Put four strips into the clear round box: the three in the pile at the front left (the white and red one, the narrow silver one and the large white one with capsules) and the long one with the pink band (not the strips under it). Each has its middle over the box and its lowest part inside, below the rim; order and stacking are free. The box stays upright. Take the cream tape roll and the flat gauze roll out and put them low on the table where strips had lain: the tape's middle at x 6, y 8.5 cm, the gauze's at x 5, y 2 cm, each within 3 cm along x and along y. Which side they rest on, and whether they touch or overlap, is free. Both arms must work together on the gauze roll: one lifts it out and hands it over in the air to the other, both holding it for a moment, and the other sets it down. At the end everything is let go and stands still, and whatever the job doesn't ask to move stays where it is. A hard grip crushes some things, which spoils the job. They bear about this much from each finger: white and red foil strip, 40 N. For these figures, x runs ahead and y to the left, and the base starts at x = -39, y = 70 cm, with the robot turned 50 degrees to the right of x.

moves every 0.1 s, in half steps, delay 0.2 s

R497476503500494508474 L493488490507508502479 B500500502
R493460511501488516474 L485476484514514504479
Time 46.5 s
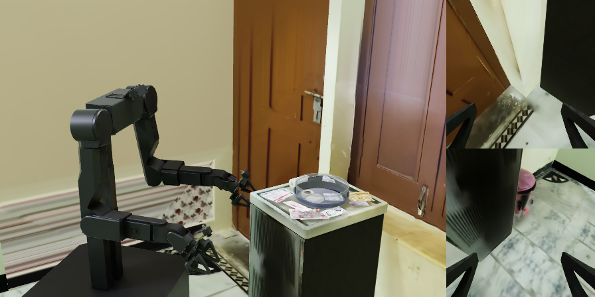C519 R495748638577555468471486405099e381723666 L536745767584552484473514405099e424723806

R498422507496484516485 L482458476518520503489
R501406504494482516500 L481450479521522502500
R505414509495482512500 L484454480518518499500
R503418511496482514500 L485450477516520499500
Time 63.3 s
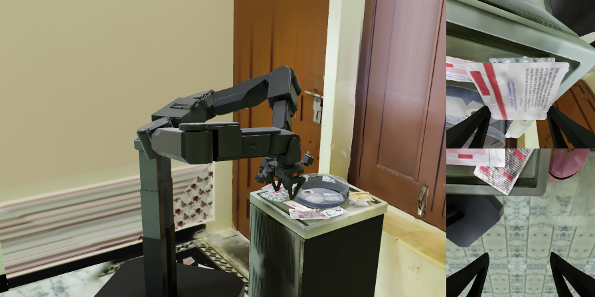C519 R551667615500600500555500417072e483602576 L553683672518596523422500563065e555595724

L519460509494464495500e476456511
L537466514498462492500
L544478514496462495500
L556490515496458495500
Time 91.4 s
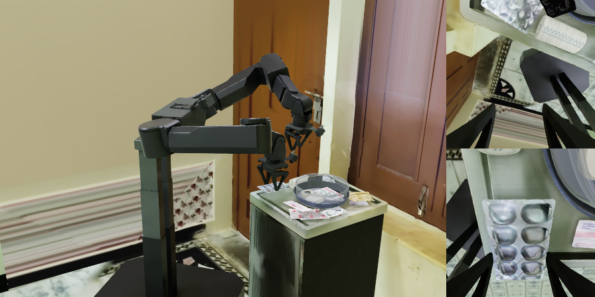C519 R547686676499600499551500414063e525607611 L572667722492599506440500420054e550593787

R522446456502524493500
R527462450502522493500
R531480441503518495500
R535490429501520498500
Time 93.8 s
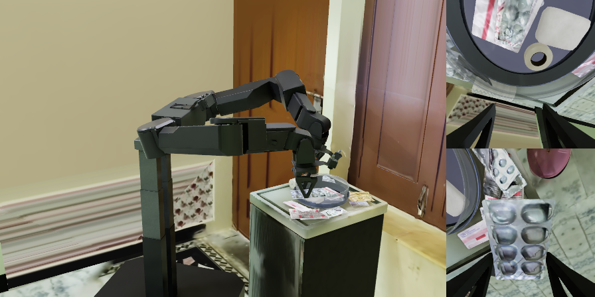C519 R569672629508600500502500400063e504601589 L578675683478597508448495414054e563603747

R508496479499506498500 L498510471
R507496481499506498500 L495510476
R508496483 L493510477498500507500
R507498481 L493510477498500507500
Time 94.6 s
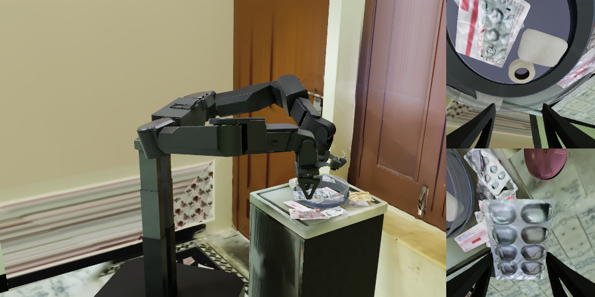C519 R571672626508600501499501400063e503602588 L579676674476597507451494413054e563606739

R503500489 L492508494
R503500491 L490508495
R502500491 L493506496
R502500491 L494502495
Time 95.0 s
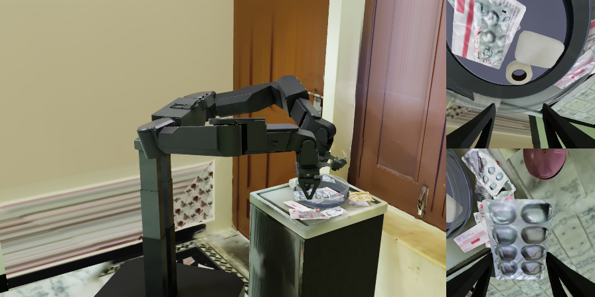C519 R571671625508600501498501400063e503602588 L579677674475597507451493413054e563606738

R502500491 L497500497
R503500495
R501500498
hold
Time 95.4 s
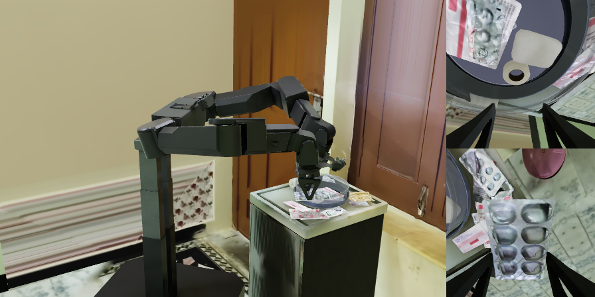C519 R571672624508600501497501400063e503602588 L578677673475597507450493414054e563607737

hold
L501518502501498502500
L501538502
L501552502
L499548502
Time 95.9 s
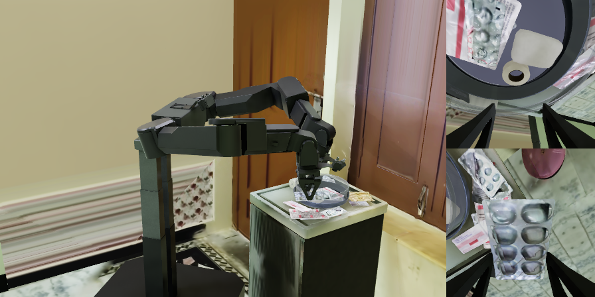C519 R571672624508600501497501400063e503602588 L578679673474596506451492413054e564608737

L502528501
L505520503
L505522503
L504524505
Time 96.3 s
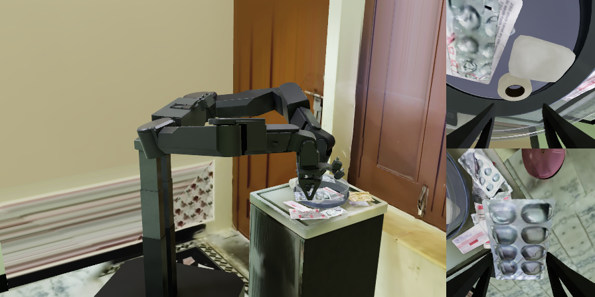C519 R571672624508600501497501400063e503602588 L577686673472596506451491413054e565613737

L504522505
L506518505
L506516505
L504518505
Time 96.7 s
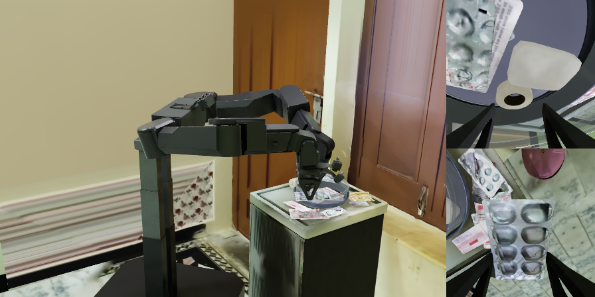C519 R571672624508600501497501400063e503602588 L577690672472596506451491413054e565616736

L504520505
L506518505
L506512505
L506506505
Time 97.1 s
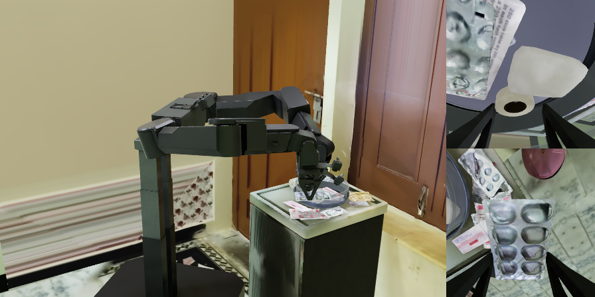C519 R571672624508600501497501400063e503602588 L577692672472596505451491413054e566617736

L506504505
L505504503
L503502503
hold
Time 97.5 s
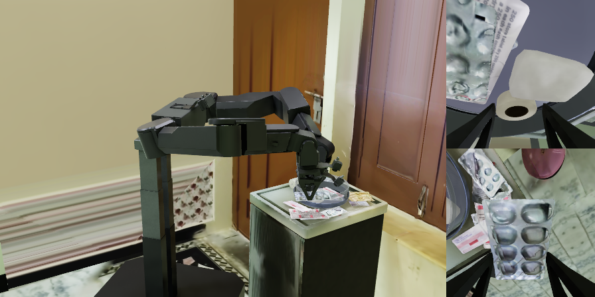C519 R571672624508600501497501400063e503602588 L578693673472596506451491413054e566618736

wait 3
L500498500502500499495
L500498500502500499495
L501498498499500498492
L501498498499500498492
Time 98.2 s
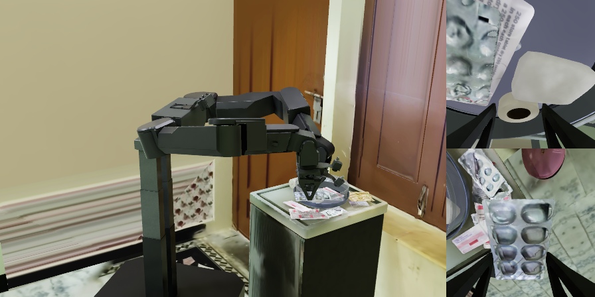C519 R571672624508600501497501400063e503602588 L578694673473596507451493413051e566618736

L500496500500500500492
L498498501500500500492
L500498500500500500495
L500498500500500500495
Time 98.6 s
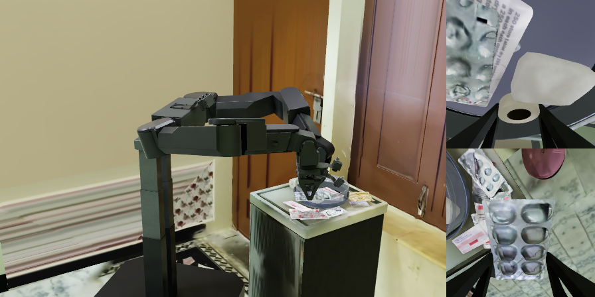C519 R571672624508600501497501400063e503602588 L578694673473596507451493413044e566618735

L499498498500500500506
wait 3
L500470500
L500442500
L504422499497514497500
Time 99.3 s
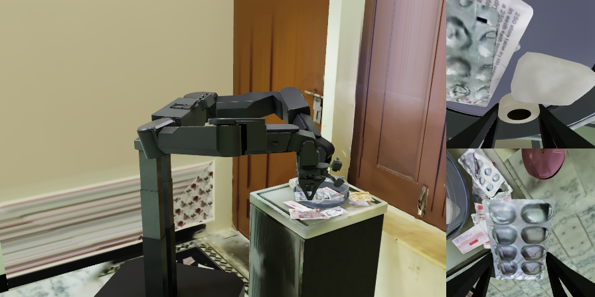C519 R571672624508600501497501400063e503602588 L578693673473596507451493413044e566617735

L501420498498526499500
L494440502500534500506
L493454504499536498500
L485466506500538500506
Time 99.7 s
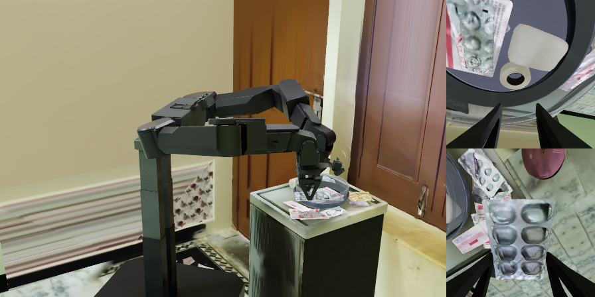C519 R571672624508600501497501400063e503602588 L578680673474596510440492420039e564609736

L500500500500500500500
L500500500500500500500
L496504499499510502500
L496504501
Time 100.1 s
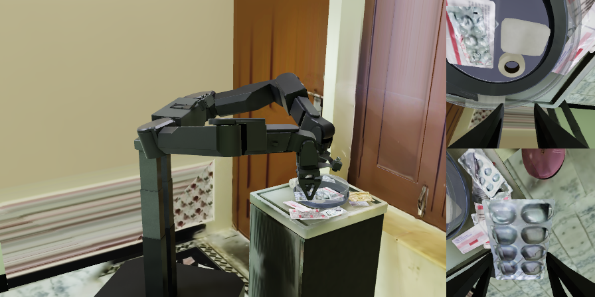C519 R571672624508600501497501400063e503602588 L577675672477596513429492430034e562604736

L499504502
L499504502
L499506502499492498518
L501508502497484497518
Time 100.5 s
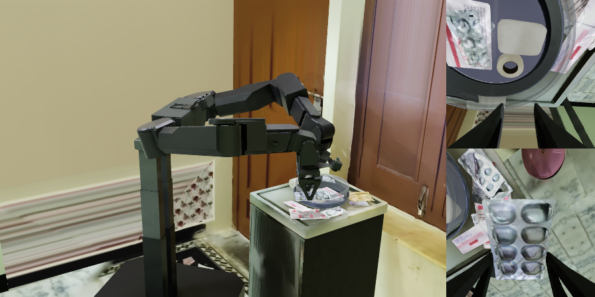C519 R571672624508600501497501400063e503602588 L577675672477596513427492432034e562604736

L499510502496480493511
L500510506493474492500
L500508506492472494500
L499510504492472494500
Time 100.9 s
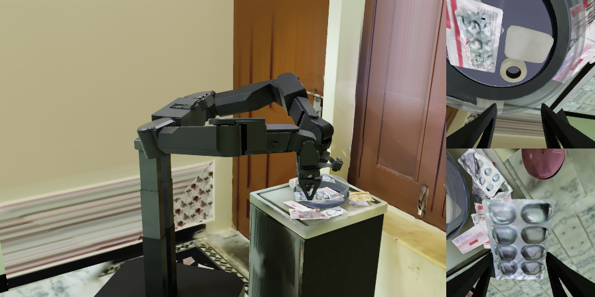C519 R571672624508600501497501400063e503602588 L578676672481598509436495423051e562604737

L499514504492472494500
L493516504492472494500e517544528
L493512504496484499500e515538523
L485512500495498506500
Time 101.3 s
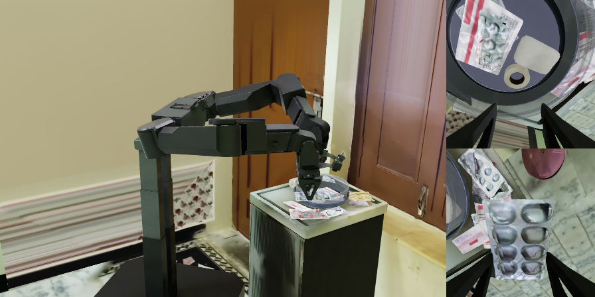C519 R571672624508600501497501400063e503602588 L580677672489599500455495411051e563605740

L494504502
L495502504
L497502503
L497502503
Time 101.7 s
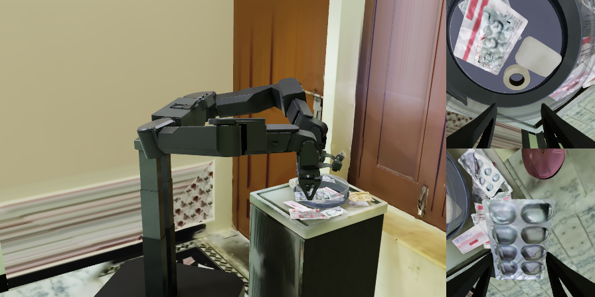C519 R571672624508600501497501400063e503602588 L579678672489599498458494409051e565610742

L499502502
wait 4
L498522501
L500542500
L498554501
L499548502e511546503
L504528501e507534504
L498522499
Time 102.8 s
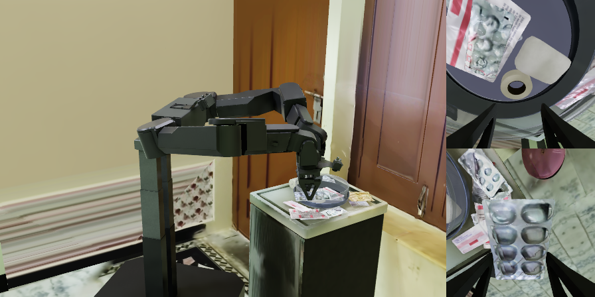C519 R571672624508600501497501400063e503602588 L579686673490599498458494409051e566615742

L502518499
L504514499
L504516499
L504514499
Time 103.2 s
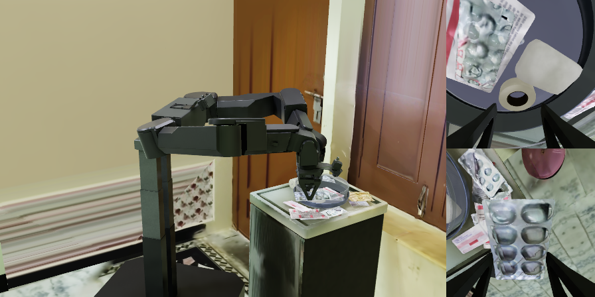C519 R571672624508600501497501400063e503602588 L578690673487599498458493409051e567620742

L504512501
L506514500
L506514500
L506512500
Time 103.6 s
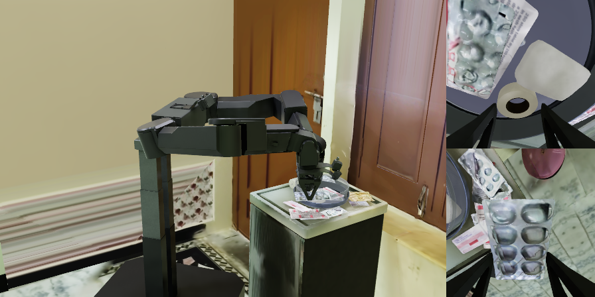C519 R571672624508600501497501400063e503602588 L578693673487599498458493409051e567621742

L506506500
L506502500
L508502500
L508502500
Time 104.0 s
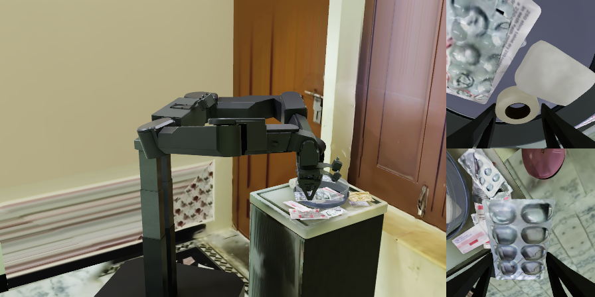C519 R571672624508600501497501400063e503602588 L578694673487599498458493409051e567623742

L506502500
L504502499
hold
hold
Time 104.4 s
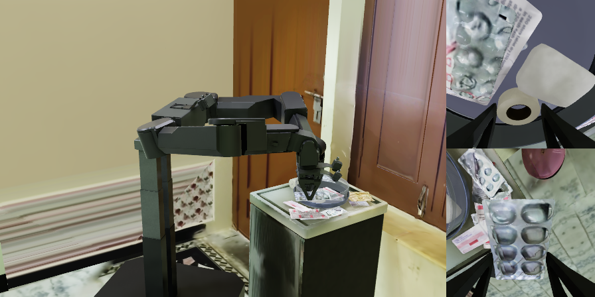C519 R571672624508600501497501400063e503602588 L578694673488599498458493409051e567623742

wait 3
L500500500498502501495
L500500500498502501495
L501500502500500500492
L501498502500500500492
L500498500500500500492
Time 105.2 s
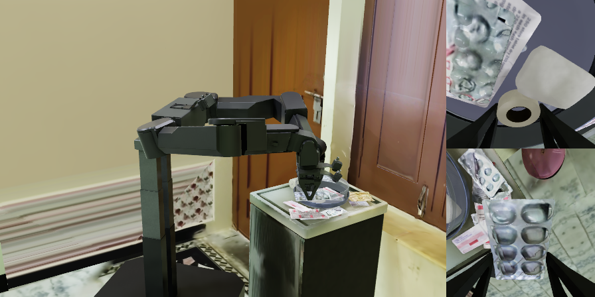C519 R571672624508600501497501400063e503602588 L579695672488599497458493410045e567623742

L500498500500500500495
L500498500500500500495
L500498500500500500506
hold
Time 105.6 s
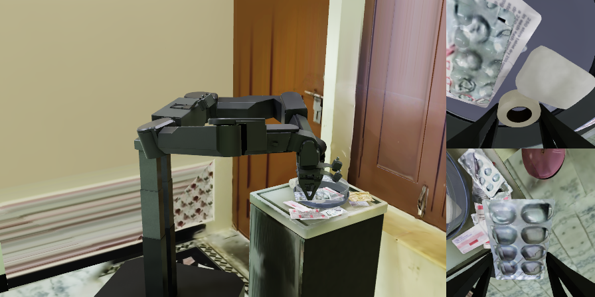C519 R571672624508600501497501400063e503602588 L579695672488599497458493410044e567623742

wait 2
L500470500
L500442500
L504420499499512496500
L505412496497524497500
L499432502499534496500
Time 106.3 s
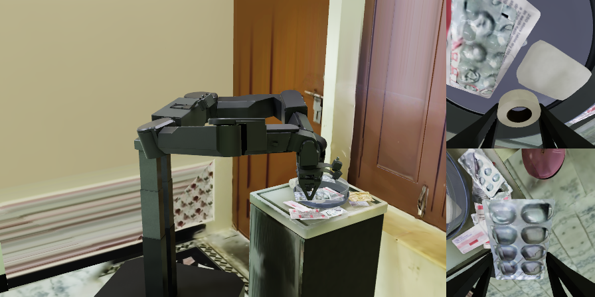C519 R571672624508600501497501400063e503602588 L578687672487599498456492411044e567619742

L498452509501536496500
L489464514501538498500
L486466510501538498500e486452508
L477472513501538498500e484450509
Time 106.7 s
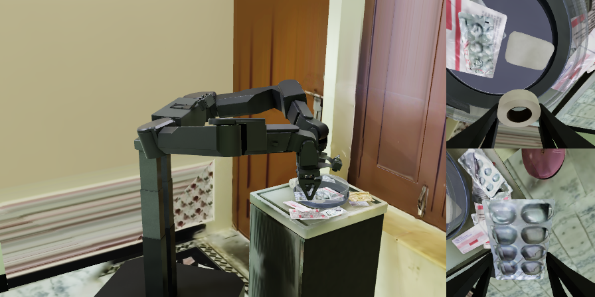C519 R571672624508600501497501400063e503602588 L577678672487599500437491423044e565610744

L475472514501538496500
L465482515501538498500
L460492518502538499500
L453492516502540499500e486464508
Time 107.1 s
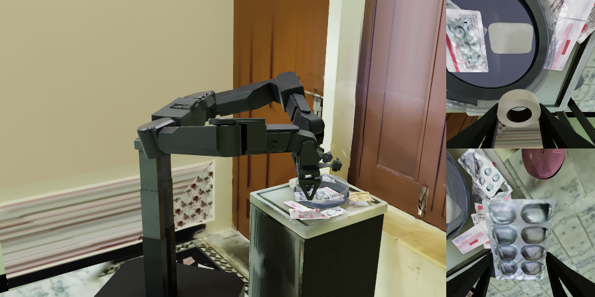C519 R571672624508600501497501400063e503602588 L573673673488599503418491443044e563604745

L453492516501540498500e483458505
L454490520503540495500
L450496515501540498500
L449500519502540499500
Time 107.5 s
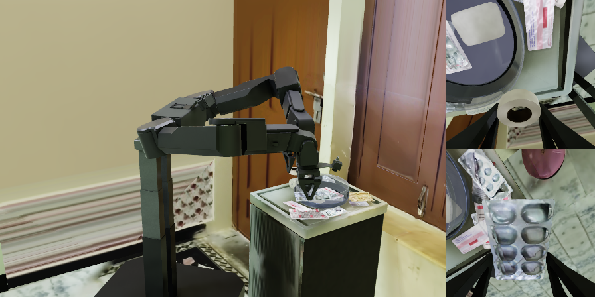C519 R571672624508600501497501400063e503602588 L564672675489599506406492468044e561599747

L451496517500540500500e483462499
L453496516500540500500e477454494
L460494520503540495500
L458512513503538497500
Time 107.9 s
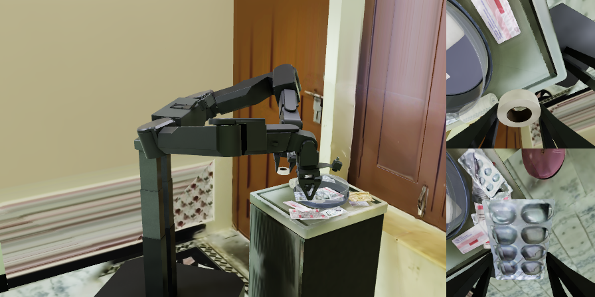C519 R571672624508600501497501400063e503602588 L555673678490599508401490495044e560597747

L453524512504534499500
L465548508502522501500e498500473
L473568508503510503500e505514469
L487552512506502500500
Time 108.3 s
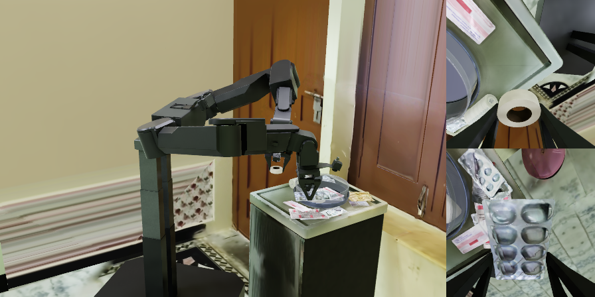C519 R571672624508600501497501400063e503602588 L549674679495600508402493518044e559594747

L485544506
L488544503
L487548506505502503500
L487540504505504503500
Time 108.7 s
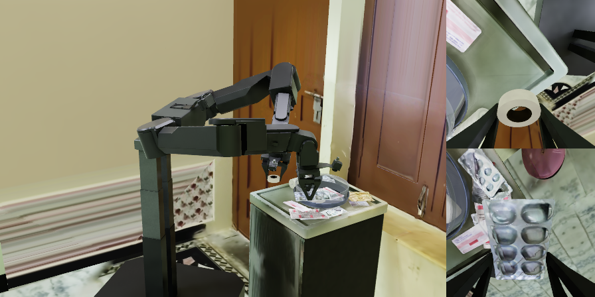C519 R571672624508600501497501400063e503602588 L548684680495600508402494519044e560597743

L490530503e513532496
L492526502e513532500
L487524500
L494512500
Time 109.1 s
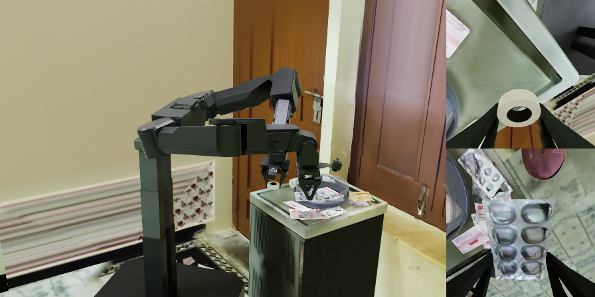C519 R571672624508600501497501400063e503602588 L547691680495599511402493520044e561601741

L496510501
L496516501
L494520502
L494520502e509526503
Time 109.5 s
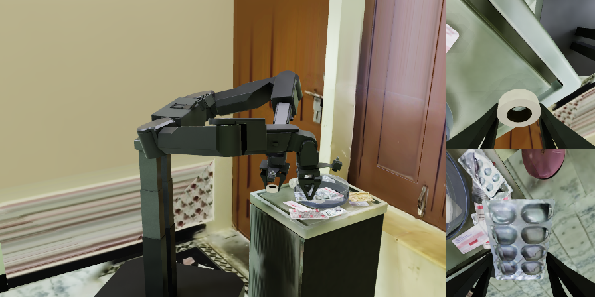C519 R571672624508600501497501400063e503602588 L547692680495599510402493521044e563604741

L495514504e507520504
L492508500
hold
hold
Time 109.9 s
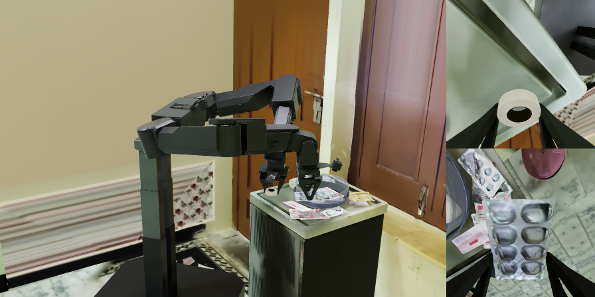C519 R571672624508600501497501400063e503602588 L546696680495599511403492521044e564607741

hold
hold
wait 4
L498500501500500500514
L500500500500500500509
